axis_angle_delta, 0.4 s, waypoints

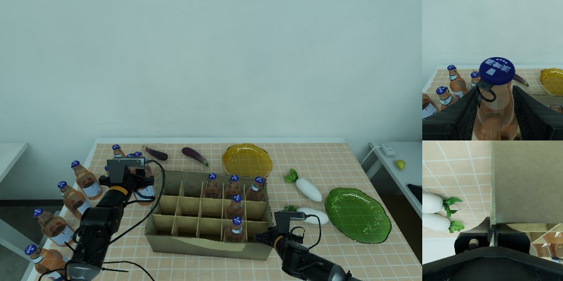R 270 -159 148, 63 -4 -77, 6 100 0, 4. L 376 281 361, 93 -2 -36, -1 -100 1, 41. Camera -51 59 905, 70 -1 -71, -1 -100 1

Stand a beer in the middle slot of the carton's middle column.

right position: 0.0 0.0 0.0; rotation: 0.93 -0.20 -0.31 0.1; gripper: 0.0
left position: -1.5 -16.3 1.9; rotation: -0.01 -0.09 -1.00 24.6; gripper: 0.0
